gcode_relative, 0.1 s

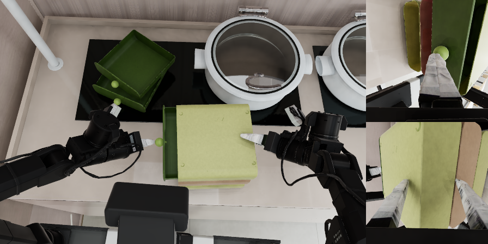R 291 -225 205, 37 74 -55, 8 -62 -78, 72. L 264 42 198, 39 -64 -66, 6 -69 72, 0. Camera 54 -50 885, 37 1 -93, 7 -100 2

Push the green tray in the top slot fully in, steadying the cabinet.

T1 G91 G1 X0.0 Y0.0 Z0.0 A0.0 B0.0 C0.0 S72.2
T2 G91 G1 X0.1 Y-6.5 Z0.9
